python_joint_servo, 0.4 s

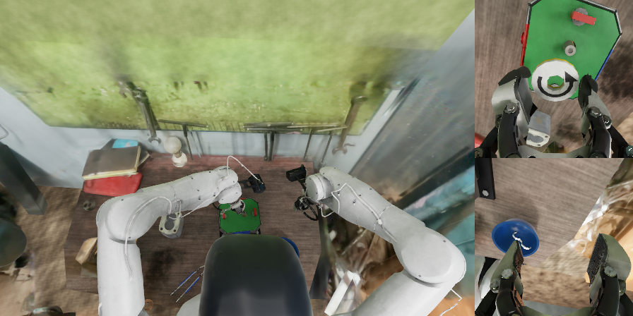R joints 54 -56 -63 -99 43 13 54, 435 -255 210, 9 3 -100, 34 -94 0, 79. L joints -31 -81 37 -84 -25 -7 -48, 442 -2 178, 8 -19 -98, -92 -40 0, 52. Camera 78 20 1211, 49 -1 -87, 1 -100 2
right.servo_j([0.946, -0.974, -1.093, -1.733, 0.749, 0.231, 0.935])
right.gripper.move(0.079)
left.servo_j([-0.535, -1.407, 0.650, -1.463, -0.445, -0.127, -0.843])
left.gripper.move(0.052)

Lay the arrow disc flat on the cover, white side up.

right.servo_j([0.946, -0.973, -1.093, -1.733, 0.748, 0.231, 0.935])
right.gripper.move(0.080)
left.servo_j([-0.489, -1.479, 0.644, -1.438, -0.440, -0.088, -0.816])
left.gripper.move(0.011)
